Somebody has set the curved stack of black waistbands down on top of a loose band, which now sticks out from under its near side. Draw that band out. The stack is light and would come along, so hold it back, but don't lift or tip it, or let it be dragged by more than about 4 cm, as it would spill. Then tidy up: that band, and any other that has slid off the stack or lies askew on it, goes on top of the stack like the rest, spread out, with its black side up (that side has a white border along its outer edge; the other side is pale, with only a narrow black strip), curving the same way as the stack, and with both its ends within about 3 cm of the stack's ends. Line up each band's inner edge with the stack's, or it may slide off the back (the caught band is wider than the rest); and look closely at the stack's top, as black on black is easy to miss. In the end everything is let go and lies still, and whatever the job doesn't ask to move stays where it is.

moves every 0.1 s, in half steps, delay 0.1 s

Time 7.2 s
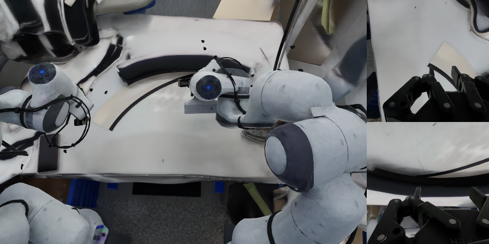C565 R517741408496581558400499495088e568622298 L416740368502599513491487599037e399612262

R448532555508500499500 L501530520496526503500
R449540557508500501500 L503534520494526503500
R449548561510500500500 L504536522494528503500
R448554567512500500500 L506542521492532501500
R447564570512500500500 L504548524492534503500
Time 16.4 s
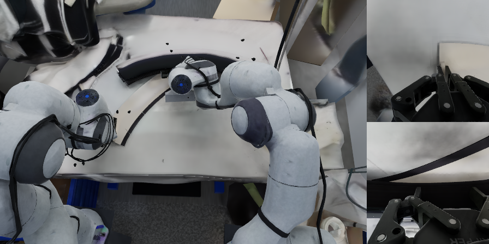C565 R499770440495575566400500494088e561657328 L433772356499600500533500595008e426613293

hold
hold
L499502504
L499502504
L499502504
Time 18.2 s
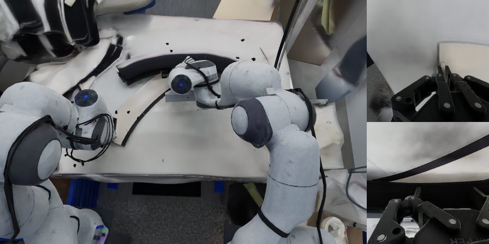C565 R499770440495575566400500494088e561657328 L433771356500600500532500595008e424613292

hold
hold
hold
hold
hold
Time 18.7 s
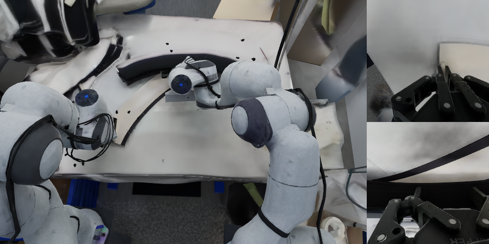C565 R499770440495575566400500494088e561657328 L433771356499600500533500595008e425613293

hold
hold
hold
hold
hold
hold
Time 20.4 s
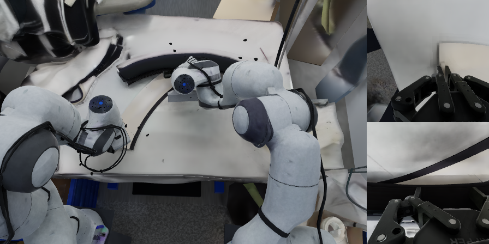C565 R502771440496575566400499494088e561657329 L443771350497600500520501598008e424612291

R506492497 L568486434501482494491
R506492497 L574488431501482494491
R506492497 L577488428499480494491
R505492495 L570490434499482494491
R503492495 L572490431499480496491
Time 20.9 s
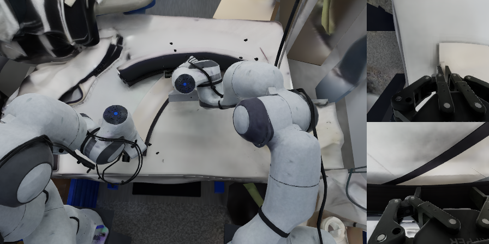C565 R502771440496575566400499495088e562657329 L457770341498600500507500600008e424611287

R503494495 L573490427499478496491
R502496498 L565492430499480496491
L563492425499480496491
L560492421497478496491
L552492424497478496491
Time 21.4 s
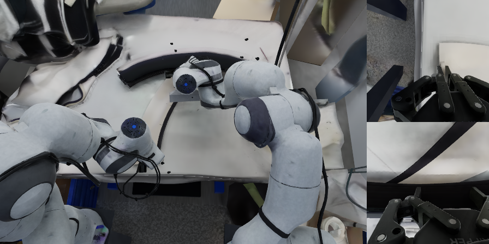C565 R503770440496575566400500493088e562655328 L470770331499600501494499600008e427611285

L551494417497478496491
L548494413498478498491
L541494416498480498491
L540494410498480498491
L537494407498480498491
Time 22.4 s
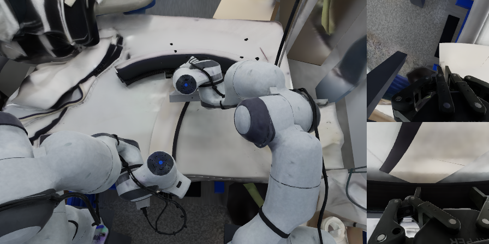C565 R503770439496575566400500494088e562655328 L491770305500600501472499596008e432611279

R499496496 L525494409498486500491
R499494494 L521494421498486500491
R501478471500502500494 L527494433500478500491
R504462449500502500494 L536494445500470500491
R517446430494506503476 L542496461500462500491
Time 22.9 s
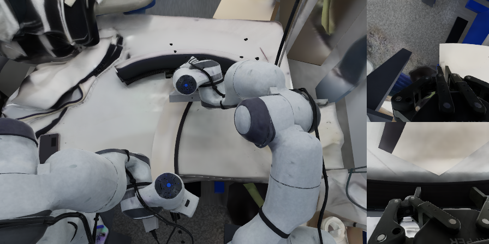C565 R502769439495574567400499494085e562654327 L496769290500600500463500593008e434611275

R533432419490512504481 L544498472500458502491
R539440429488512504482 L536502484498464502491
R554442436481518509477 L536506496498462502491
R564444445476524514481 L535508504498460502491
R557456454476520512482 L531510505500464502491
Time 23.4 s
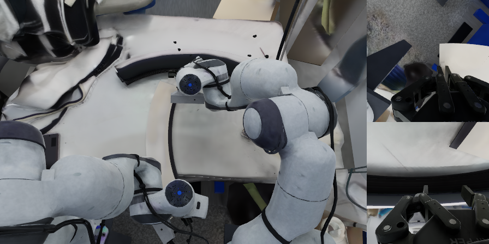C565 R507758431497577564400494502056e565642320 L504768286501600500442501581008e436612274

R562454459474522514488 L535510516501462504491
R564452461472526517493 L539510526501458504491
R549462465476520514493 L531508527501466504491
R552462471478524514500 L535508543500462502491
R553466475476530514500 L540510556500456502491
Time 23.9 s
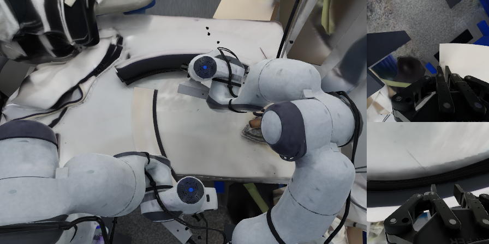C565 R519749427497584554403485519037e572634313 L511768288501600500424501565008e441613275

R556470481474536514500 L547510573500450502491
R555470487474538514500 L553510585500448502491
R538478488480528511500 L542512570501460504491
R535482488480528511500 L540514572499462504491
R533482490480530511500 L541514574499460504491
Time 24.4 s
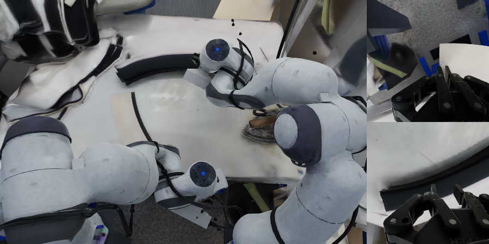C565 R529744426500590544412479543037e577631309 L519768299501600500409501542008e447615278

R527484493480526511500 L536512569500464502491
R528478499482526511500 L535512579500464502491
R529476505482526513500 L534514586500464502491
R527476506482526513500 L533514588501464504491
R528474508482526515500 L534514596501464504491
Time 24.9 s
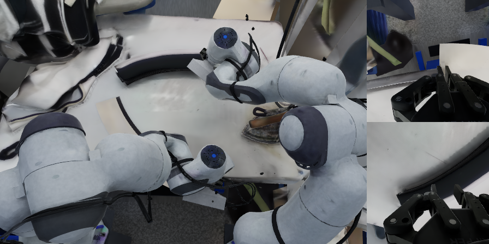C565 R536741426502594535424479561037e579630308 L526769312501600500402501521008e453619282

R527474506482528515500 L537514599501462504491
R525474506480528515500 L537514599500462502491
R525474506482530513500 L533516602500464502491
R523474506482532513500 L529518603501464504491
R521476507482532513500 L525518603501466504491
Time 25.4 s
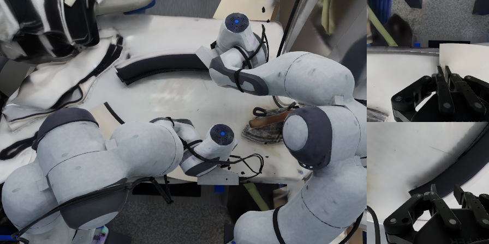C565 R544737427503596527438481576037e580629307 L533769328501600499400501499008e459623287

R521476507482534513500 L524518606501466504491
R522478509484534513500 L524518608500468502491
R522480509484534513500 L522518606501468504491
R522482509484536513500 L520518608501468504491
R520482511482536513500 L518516610501468504491
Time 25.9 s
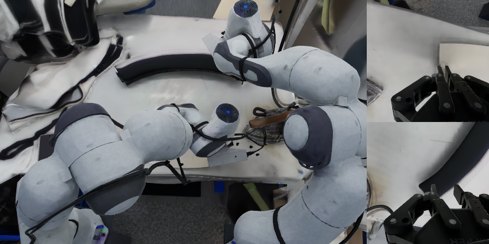C565 R552733428505598519456485588037e581630307 L538771345501600499402501479008e465629293

R516482512484534513500 L518516607503470504491
R512484514482536513500 L514516607503470504491
R511486516482536515500 L514518609500468502491
R505490517482534515500 L511516602500472502491
R503494520485532517500 L509516604501472504491
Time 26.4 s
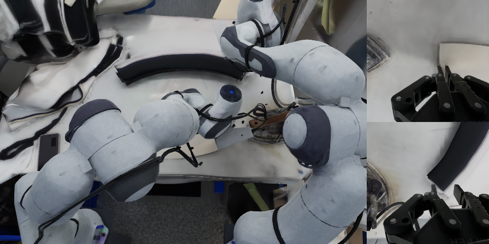C565 R561728428507599510478492597037e581630308 L541772362501600499408501461008e470636300

R502498522485532517500 L508516606503472504491
R497500521485528517500 L507516600503474504491
R489504520487520516500 L507516592503476504491
R481506517490514516500 L504516583501478504491
R474510516492508515500 L504514572501482504491
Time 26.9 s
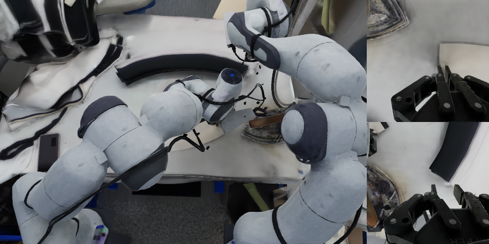C565 R567725429506600503496497600037e581632310 L543773377501600499415500447008e473644306

R472510513492506513500 L500512563503484504491
R471510511492504513500 L499510555503486504491
R471510511492504513500 L497508545503488504491
R469510511494502513500 L496508539503490504491
R469512511494502513500 L494508537503492504491
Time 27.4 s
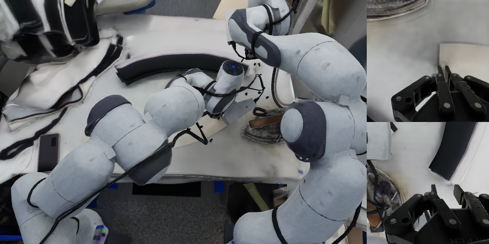C565 R568724430506600502500498600037e581634311 L545774385501600499419500441008e475649310

R469512509494500513500 L492508538503492504491
R469512509494500513500 L490508538501492504491
R473510511496500511500 L490508538501492504491
R484506511497498509500 L491508532503494504491
R493500509499496506500 L490508528503494504491
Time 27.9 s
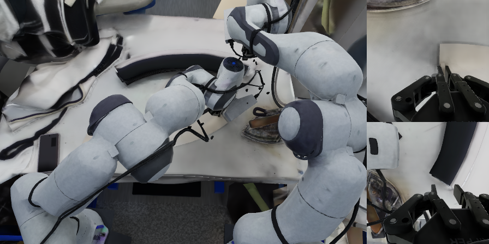C565 R564726430502600500502500600037e581635313 L546774388501600499421500439008e475651311

R501496504 L489508520503496504491
R504494499 L489506518
R504496497 L489506518
R501496496 L489504518
R501498494 L490504516
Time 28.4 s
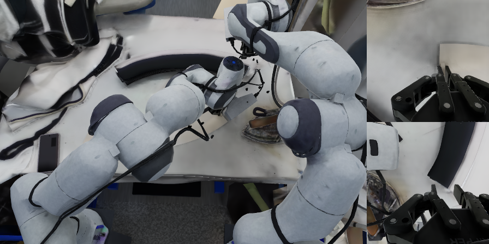C565 R564726432499600499500501600037e581637315 L545774390501600499422500438008e475652312

R501498494 L494504511
R501498494 L497504507
R501498494 L500502500
R501498494
R501498494
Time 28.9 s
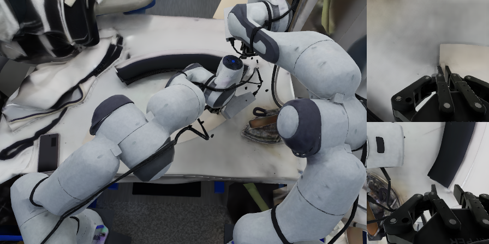C565 R564726432499600499500501600037e581637315 L544775392500600500422500437008e476653312

R501498494
R501498494
R501498494
R501498494
R501498494
R499500494
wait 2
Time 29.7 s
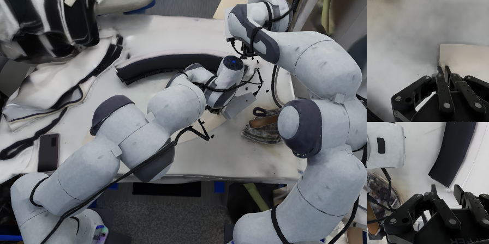C565 R564726431499600499500501600037e581636314 L545775391500600500422500437008e476653312

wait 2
R501500504
R501500504
R501500504
R499500504
R499500504
R499500504 L498498500500500500529
R499500504 L498498500500500500529
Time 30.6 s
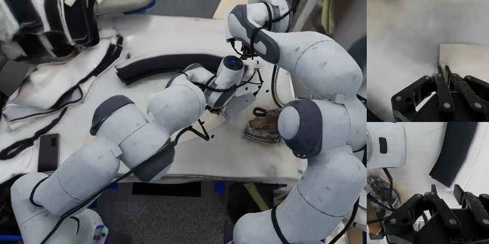C565 R564726430500600499500501600037e581636314 L545775391500600500422500437008e476653312

L498498500500500500529
L498498498500500500518
L498498498500500500506
hold
hold
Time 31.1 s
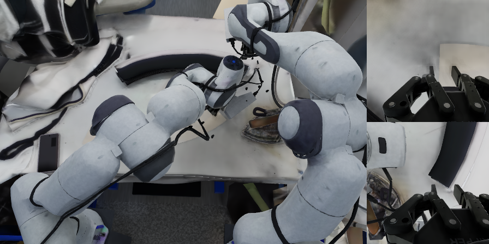C565 R564726431500600499500501600037e581636314 L545775392500600500422500437038e476653312

hold
hold
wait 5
L500488500
L502474502
L492446499500502500500
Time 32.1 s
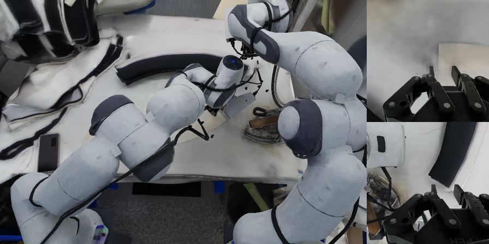C565 R564726431500600499500501600037e581636314 L544774391500600500422500437038e475652312

L479424497500504500500
L475428496
L454434489500512502500
L435446485500518502500
L428458484498520500500
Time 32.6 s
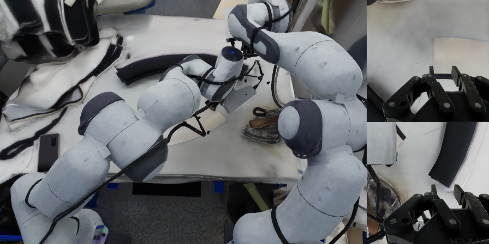C565 R564726431500600499500501600037e581636314 L541763391500600500422500438038e471645310

L416470482498524500500
L408480483500526498500
L404488485502526498500
L400494486502526498500
R500502500 L400494486501526496500
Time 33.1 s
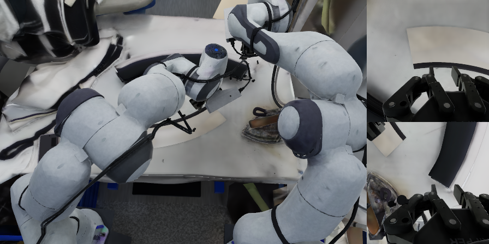C565 R564726431500600499500501600037e581636314 L525758388498600499415498447038e463634306

L402494486501526496500
L432492491503522495500
R497508492500506500500 L432492493503522495500
R491512483500512500500 L430492495503524495500
R488518476500516498500 L418492495504526497500
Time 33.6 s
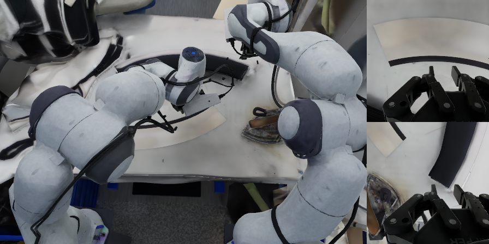C565 R563726431499600500500500600037e581636314 L509758384498600498410498457038e455627304

R491516473500514498500 L435492501504520497500
R487522458500520498500 L431490501503520495500
R487524443499526496500 L429488500503522495500
R484528430499532496500 L417488500505524495500
R491518435501524494500 L436488503505520495500
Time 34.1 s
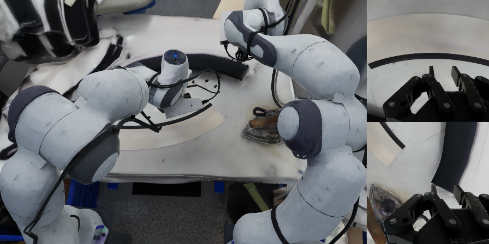C565 R559731428497600499511501599037e581635313 L495759382498600498406497467038e448622302

R492516428501526494500 L431488501505520495500
R491518422501530494500 L427486500504522497500
R488522415499534494500 L417488502504524497500
R494516426499526494500 L436486507505520495500
R491518424499528494500 L432486507505520495500
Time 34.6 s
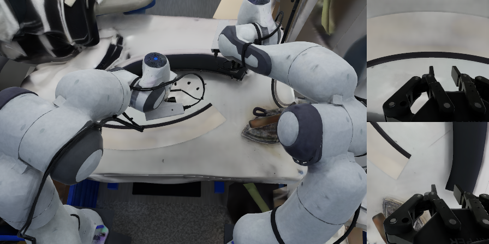C565 R555737420497600499528501596037e579631309 L480759379498600497403497477038e441619299

R491520424501530494500 L428486504505522495500
R489524419501534494500 L415486502506524497500
R492518430501526494500 L436486507506520497500
R492520428501528494500 L432484507505520495500
R494524430501530494500 L428482508505522495500
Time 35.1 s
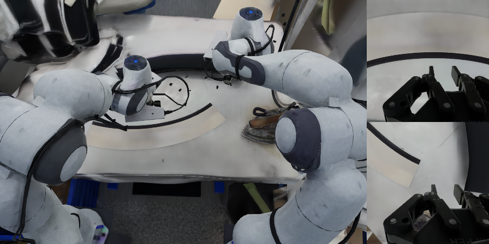C565 R550742411498600499543502590037e576627305 L466759376498600497401498487038e434616297

R492532426501534496500 L416484506505524495500
R495524436501526496500 L433484511508518497500
R496530438501528496500 L429484510508520497500
R498536441501530496500 L426482508508522497500
R496544440499534496500 L416482506506524497500
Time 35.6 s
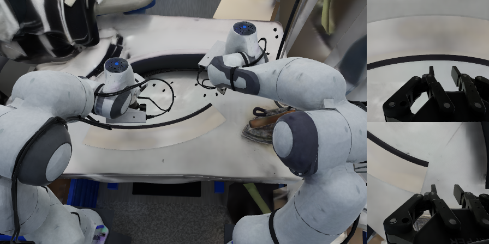C565 R547749403498600500558502581037e574625303 L453759373498600497400498497038e428614294

R499532447499526496500 L433482511505518495500
R498534450499526496500 L429482512507518495500
R496536454501526496500 L425482512508520497500
R496544452501530496500 L412482509508524497500
R497534458501522496500e468492489 L431482513508518497500
